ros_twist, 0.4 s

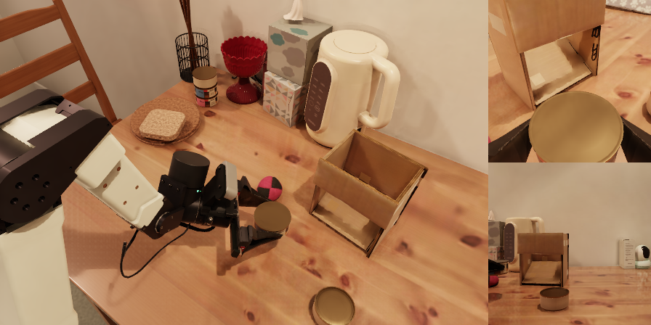R 380 -123 86, 57 -75 -33, -80 -61 2, 67. Camera 41 -284 622, 58 38 -72, 55 -83 0

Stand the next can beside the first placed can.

twist: {linear: {x: -0.092, y: -0.167, z: -0.097}, angular: {x: -0.01, y: -0.02, z: -0.26}}
gripper: {position: 0.052}
